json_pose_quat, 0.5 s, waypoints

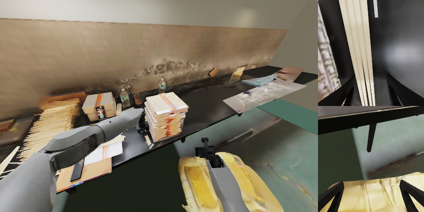R 603 -274 -23, 80 -7 -60, 1 -99 12, 89. L 726 195 13, 1 -4 -100, -34 94 -5, 50. Base. Camera 151 61 703, 81 0 -58, 0 -100 0
{"right": {"position": [0.603, -0.274, -0.023], "rotation": [0.054, 0.895, 0.032, 0.443], "gripper": 0.089}, "left": {"position": [0.726, 0.195, 0.013], "rotation": [0.004, -0.172, 0.985, -0.022], "gripper": 0.050}, "base": [0.000, 0.000, 0.000]}

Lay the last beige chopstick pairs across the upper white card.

{"left": {"rotation": [0.004, -0.173, 0.985, -0.023], "gripper": 0.028}}
